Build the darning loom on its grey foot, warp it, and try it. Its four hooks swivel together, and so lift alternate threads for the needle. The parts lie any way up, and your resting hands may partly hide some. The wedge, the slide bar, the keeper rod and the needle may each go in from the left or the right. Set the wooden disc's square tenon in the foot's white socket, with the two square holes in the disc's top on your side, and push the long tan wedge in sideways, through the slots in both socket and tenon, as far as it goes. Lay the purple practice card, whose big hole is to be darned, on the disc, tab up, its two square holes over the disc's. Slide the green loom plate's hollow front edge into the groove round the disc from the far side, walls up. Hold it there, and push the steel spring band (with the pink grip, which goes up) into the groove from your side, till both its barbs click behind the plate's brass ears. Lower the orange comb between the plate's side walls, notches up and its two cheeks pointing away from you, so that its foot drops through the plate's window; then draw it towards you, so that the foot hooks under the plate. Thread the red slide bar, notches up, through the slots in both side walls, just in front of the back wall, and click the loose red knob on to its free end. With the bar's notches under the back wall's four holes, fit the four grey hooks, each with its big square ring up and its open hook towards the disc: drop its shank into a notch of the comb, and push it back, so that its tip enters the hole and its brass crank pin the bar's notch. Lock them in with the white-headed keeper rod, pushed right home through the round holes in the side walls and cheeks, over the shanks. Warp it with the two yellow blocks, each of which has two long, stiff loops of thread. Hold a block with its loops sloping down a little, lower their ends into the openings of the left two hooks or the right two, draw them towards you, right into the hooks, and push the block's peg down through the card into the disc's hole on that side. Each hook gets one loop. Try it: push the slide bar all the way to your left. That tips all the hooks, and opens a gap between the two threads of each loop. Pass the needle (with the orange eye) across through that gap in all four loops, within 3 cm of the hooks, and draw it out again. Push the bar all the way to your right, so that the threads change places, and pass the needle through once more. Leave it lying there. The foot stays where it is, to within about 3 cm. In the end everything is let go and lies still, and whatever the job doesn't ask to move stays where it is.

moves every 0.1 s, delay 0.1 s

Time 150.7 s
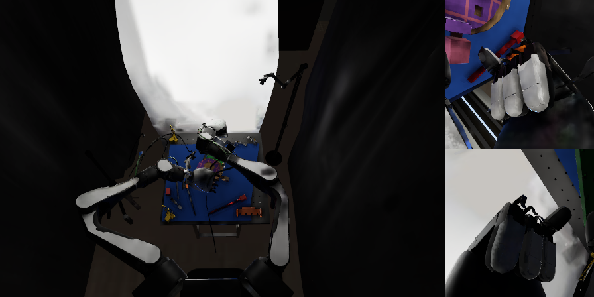C558 R489768427462591514465500406017 L477775377499600493594499465037

R511479476502497503535 L494497509500500500505
R516484473502497502527 L498498508
R521493472502497502516 L500499506
R522500469501497503510 L502500505
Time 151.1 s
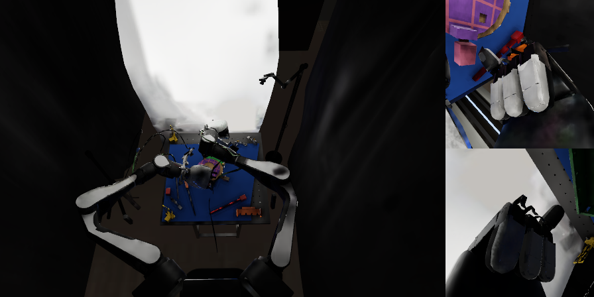C558 R492762417458590515470502405044 L475774380499600494594499465037

R523504466501496502508 L502501505
R524506467502496502506 L502500503
R524509466502496502505 L501500502
R524510466501496502505
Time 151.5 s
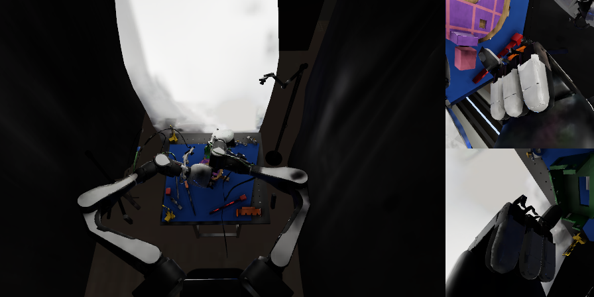C558 R498763404453587515475503403047 L476774381499600494594499465037

R523510466501496502505
R523511467501496502505
R523512466501496502505
R523513466501497502505
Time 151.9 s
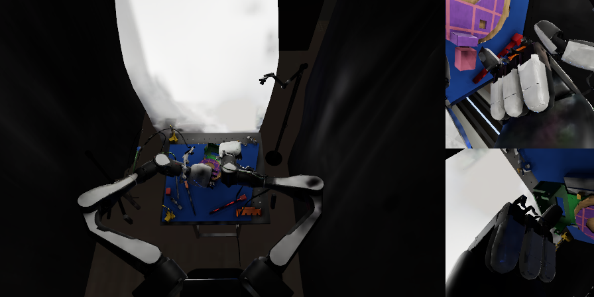C558 R505767391449585514481504402047 L476774381499600494594499465037

R523514467501496502505
R523514467501496501500
R524515467501496501500
R523515467501496501500
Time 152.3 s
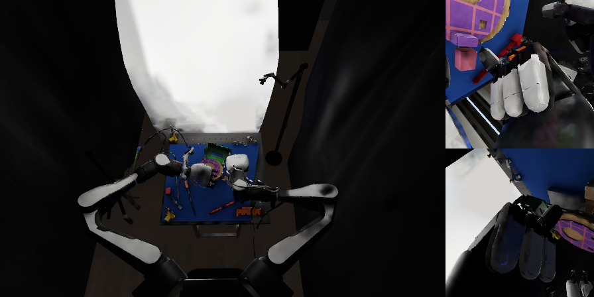C558 R511772379446583513486507401047 L476774381499600494594499465037

R523516467501496501500
R516510480
R517511479500498500500
R517512476501497502500
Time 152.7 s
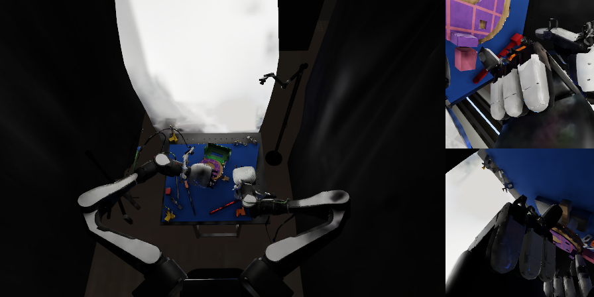C558 R516776370442581513491509401047 L476774381499600494594499465037

R523518468500496500500
R525520469500496499500
R526520470501496499500
R525519473501497499500
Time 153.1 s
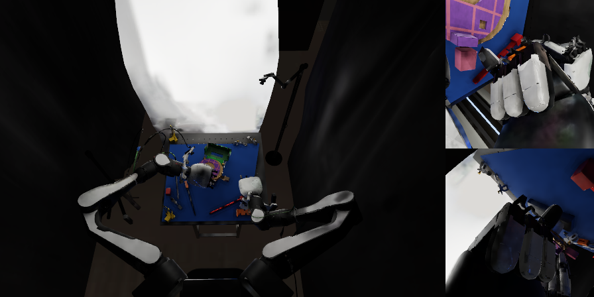C558 R522783358438578511496510401047 L476774381499600494594499465037

R520514481500498498500
R517512487
R514511490
R514511491500499499500
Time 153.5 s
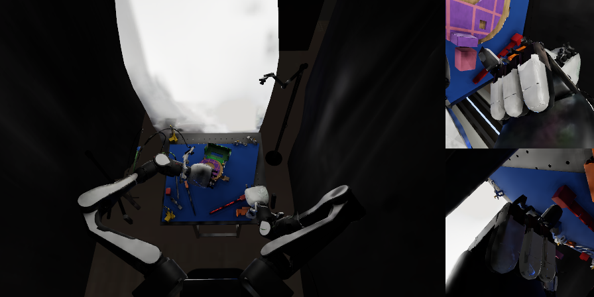C558 R528788352438578510498511401047 L476774381499600494594499465037

R512510492
R510508495
R508507496500499500500
R506506496
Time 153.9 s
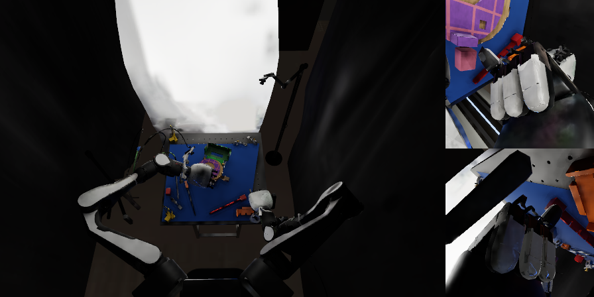C558 R532791349438578509499511401047 L476774381499600494594499465037

R507506496
R506506496
R505505496
R502504497
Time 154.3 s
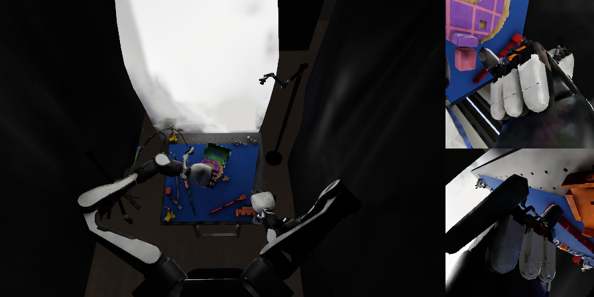C558 R534792348438578509499511401047 L476774381499600494594499465037

R501502499
hold
hold
L502502503
L503505506
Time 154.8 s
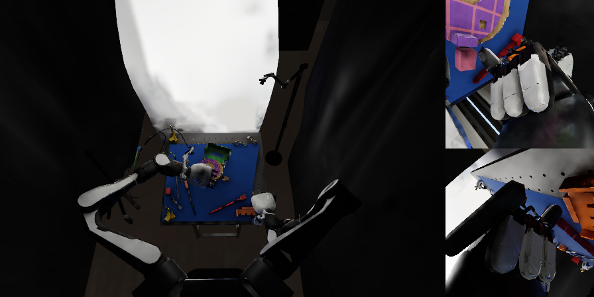C558 R534793347438578509499511401047 L476775382499600494594499465037

L503505507
L503504505
L502504504
L502504502
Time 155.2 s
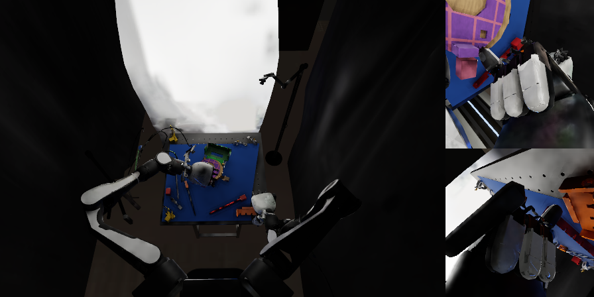C558 R534793347438578509499510401047 L477776384499600494594499465037

L500503501
hold
L500500500500500500461
L500500500500500500461
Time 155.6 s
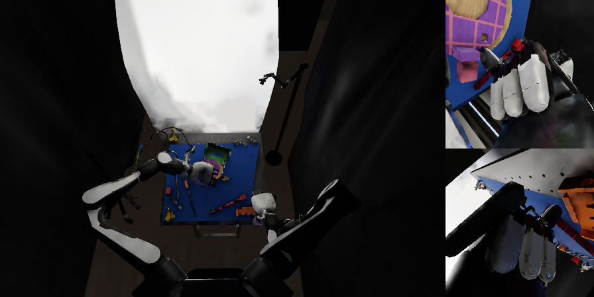C558 R534793347438578509499510401047 L477776384499600494594499465026

L500500500500500500476
L500500500500500500483
L500500500500500500483
L500500500500500500483
L501499500
L502497500
L505497499
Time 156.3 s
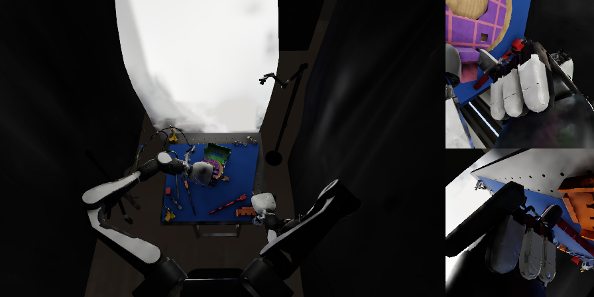C558 R534793347438578509499510401047 L477776384499600494594499465020

L506498499
L506500498
L505501498500499499490
L503500499
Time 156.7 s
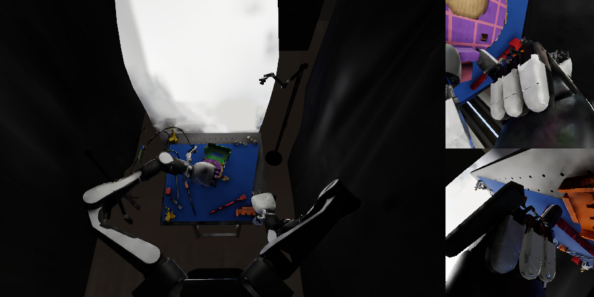C558 R534793347438578509499510401047 L479776384499600494594498465020

hold
hold
hold
L501501500500499500490
L501503500501498500490
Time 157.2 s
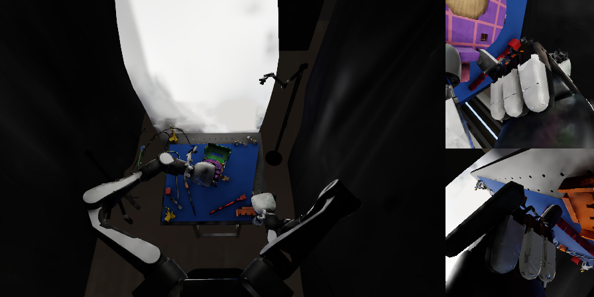C558 R534793347438578509499510401048 L480776384500600494594498466020

L501503500500497500490
L501503499
hold
hold
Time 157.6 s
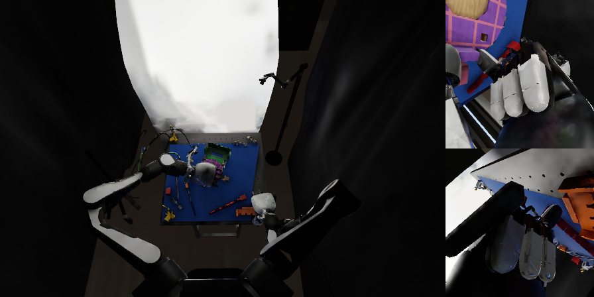C558 R534793347438578509499510401048 L480777384500600494595498468020

L500501500500499500520
L500501499500499500520
L500501499500500500515
L499500500500500500510
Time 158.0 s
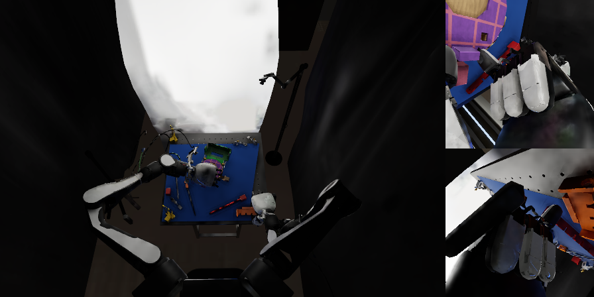C558 R534793347438578509499510401048 L481777383500600494595498468028

L499500501500500500507
L500499501500500500506
L500499501500500500505
L500500501501500500505
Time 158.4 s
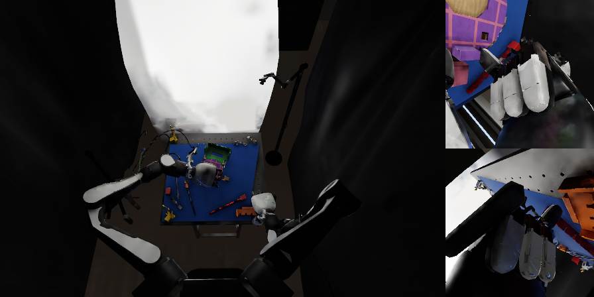C558 R534793347438578509499510401048 L481777383500600494595498468031

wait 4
R504504501501499500500 L500496499
R508507501 L500493499
R512510501 L500487498
R513511501500500500500 L499484497
R509508501 L499484497
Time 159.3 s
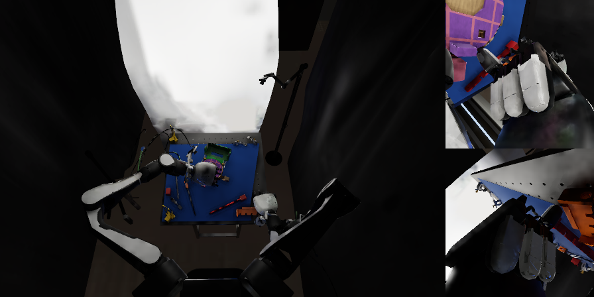C558 R537796348437577509500511401048 L480773383500600494595498469031

R506506501 L499486498
R503503501501499500500 L499488498
R502502500 L500490498
R503502500 L500492498
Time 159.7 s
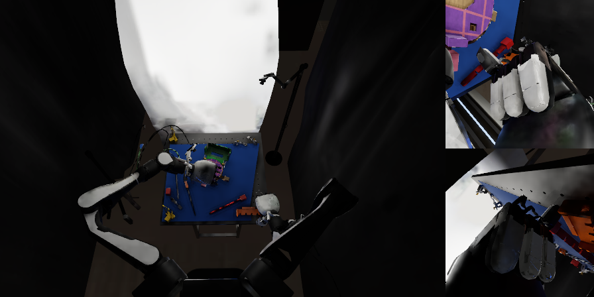C558 R539797348437577509501513401048 L480769382500600494595498469031

R503503500 L500492498
R503502501 L500495499
R504503501 L500497500
R506504502 L500500499
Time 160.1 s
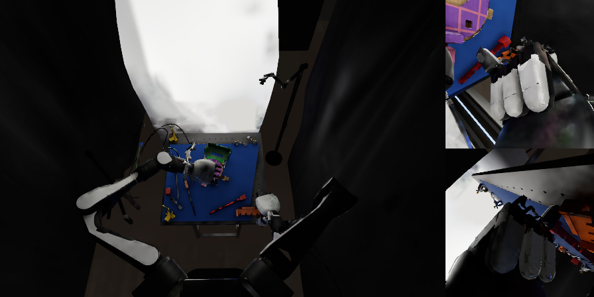C558 R539797348436576510501513401048 L480767382500600494595498469032

R506504502 L500500499
R506504502
R506504501
R506504501
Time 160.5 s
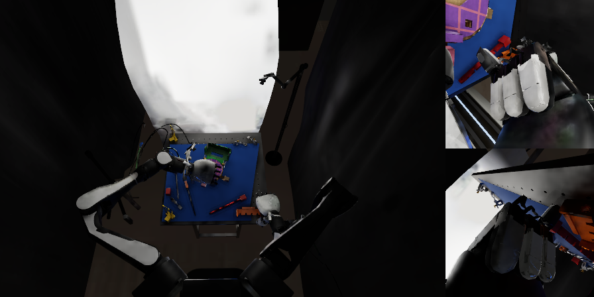C558 R539797348435576510501514401048 L480766382500600494595498469032

R506504501
R506504501
R506504501
R506504501
R505504501
R506504501
R506504501
R506504501
R506504501
R505502501494501498493
R505501500489501498493
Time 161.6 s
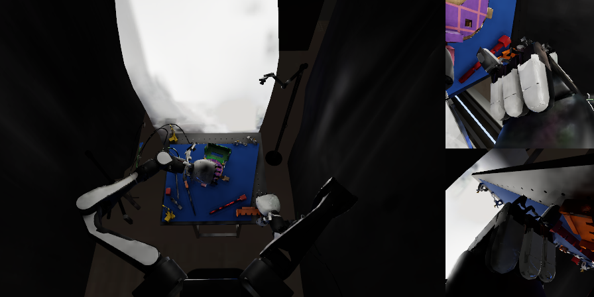C558 R539797348435576508501512401048 L480766382500600495595498469032

R505501499491501498500
R504501500497501499500
R503500501
hold
